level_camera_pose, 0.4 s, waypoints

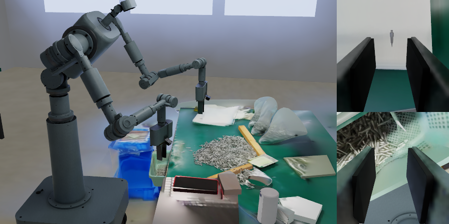R -34 833 1629, 0 100 0, -54 0 -84, 28. L 201 753 2083, 0 100 0, -29 0 -96, 28. Camera 821, 0 34 94, 100 0 0
R491708657500600500446500416028 L550688771500600500471500404028

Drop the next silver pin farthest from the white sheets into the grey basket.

R491706657500600500446500416026 L550688771500600500471500404027
